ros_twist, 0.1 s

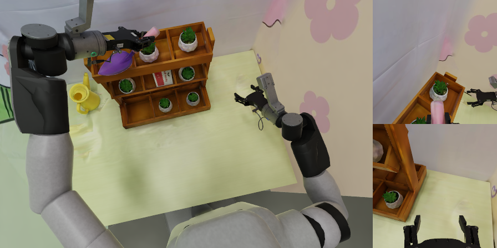R 458 -303 186, 81 13 -58, 16 -99 0, 70. L 600 20 478, 28 -81 -52, -88 -43 19, 26. Camera 182 39 993, 26 -9 -96, -31 -95 0

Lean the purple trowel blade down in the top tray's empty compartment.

right_twist: {linear: {x: 0.000, y: 0.000, z: 0.000}, angular: {x: 0.00, y: 0.00, z: 0.00}}
right_gripper: {position: 0.070}
left_twist: {linear: {x: 0.110, y: 0.030, z: 0.016}, angular: {x: -0.10, y: 0.02, z: 0.37}}
left_gripper: {position: 0.000}
